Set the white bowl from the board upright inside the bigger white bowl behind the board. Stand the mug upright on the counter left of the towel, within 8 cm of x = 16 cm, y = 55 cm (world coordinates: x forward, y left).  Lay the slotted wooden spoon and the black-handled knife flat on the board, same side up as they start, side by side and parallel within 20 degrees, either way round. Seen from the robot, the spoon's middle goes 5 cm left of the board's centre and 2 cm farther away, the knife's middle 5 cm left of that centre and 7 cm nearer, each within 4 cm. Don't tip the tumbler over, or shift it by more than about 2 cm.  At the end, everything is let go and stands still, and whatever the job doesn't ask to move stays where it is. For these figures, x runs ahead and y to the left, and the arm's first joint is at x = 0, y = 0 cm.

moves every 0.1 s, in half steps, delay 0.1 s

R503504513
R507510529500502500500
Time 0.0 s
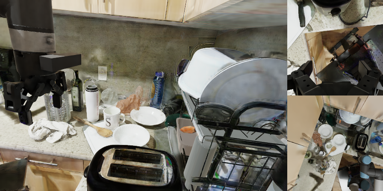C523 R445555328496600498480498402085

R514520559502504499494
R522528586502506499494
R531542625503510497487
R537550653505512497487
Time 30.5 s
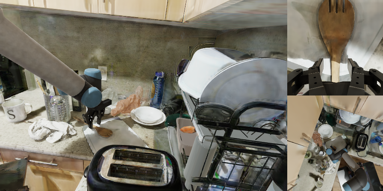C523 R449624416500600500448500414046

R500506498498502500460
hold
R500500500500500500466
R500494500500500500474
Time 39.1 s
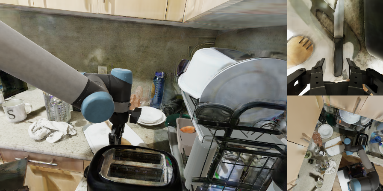C523 R487609364498599488482488402038

R500508490
R500506492
R499506494
R499506496
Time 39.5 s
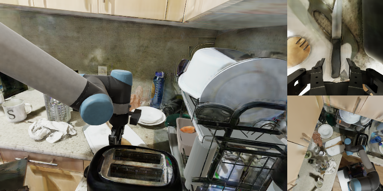C523 R487610362498599488483487402038

R499504498
R499504498
hold
hold
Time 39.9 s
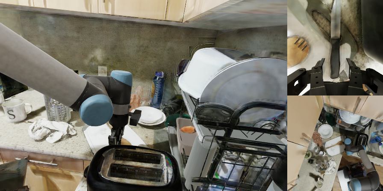C523 R487610362498599487483487402038

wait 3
R500516500
R499534498
R497558495
R496580493502500499500
R496578493
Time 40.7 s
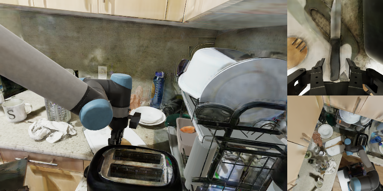C523 R487614362497599487483487402038

R496570493
R497550495
R499530498
R499516498
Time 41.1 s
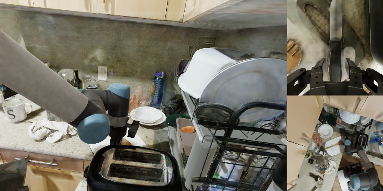C523 R486622361498599488483488402038

R498508500
R500504500500500500462
R500502500500500500462
R500500500500500500462
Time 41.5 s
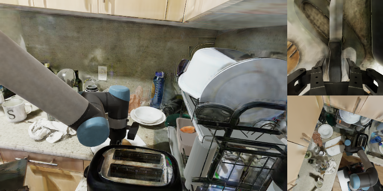C523 R486624360498599488483488402038

hold
R500500500500500500473
R500498500500500502473
R500498500500500502473
hold
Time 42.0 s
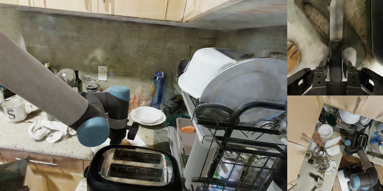C523 R486624360498599488483488402027

hold
hold
hold
hold
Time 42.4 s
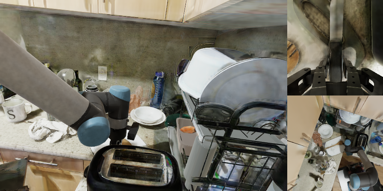C523 R486624360497599488483487402027

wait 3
R500484500
R500470502
R485450519500510498490
R472434538500518498490
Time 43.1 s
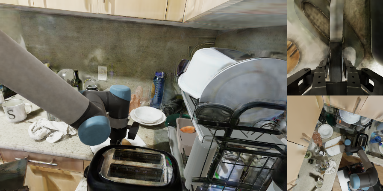C523 R486622360497599488483487402027

R444442579500540498490
R419456614500556498490
R397472644500572498490
R382482663500582498490
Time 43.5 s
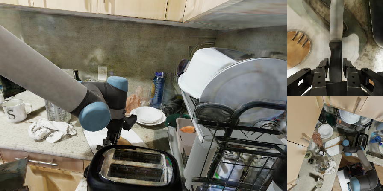C523 R480617368496599488469487406027

R376488669500586498490
R371494672500588500490
R378500662500582500490
R387506651500576500490
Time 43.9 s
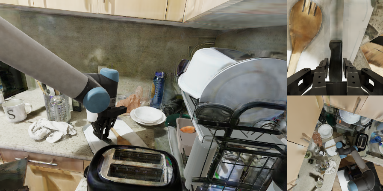C523 R464615391492599491435488425027

R412528614500558500490
R437550581500542500490
R461556550500524500490
R479554528500514500490
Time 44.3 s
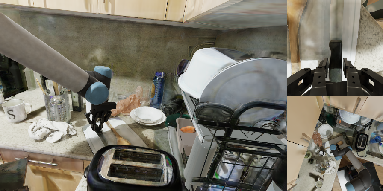C523 R455619404490599493420488442027

R488540516500506500490
R492526506
R493516502
R494510501
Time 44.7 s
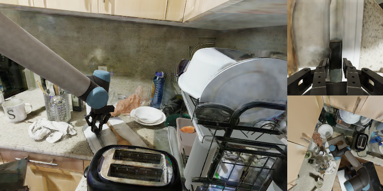C523 R454623406490599493418488444027

R494506499
R494504499
R496504499
hold
